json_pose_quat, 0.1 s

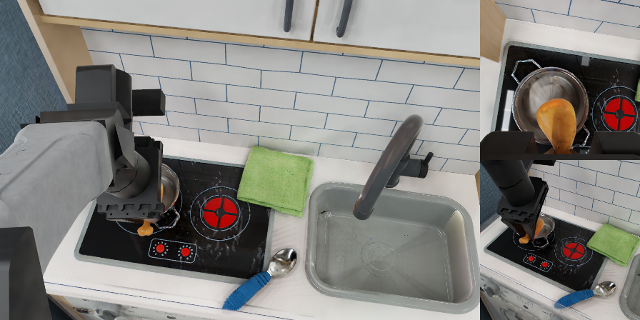R 355 62 116, 37 -1 -93, 13 -99 6, 16. Camera 95 -108 679, 55 8 -83, 15 -99 0
{"arm": {"position": [0.355, 0.062, 0.116], "rotation": [0.018, 0.980, 0.070, 0.187], "gripper": 0.016}}

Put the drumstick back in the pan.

{"arm": {"position": [0.382, 0.070, 0.127], "rotation": [0.013, 0.971, 0.071, 0.227], "gripper": 0.010}}
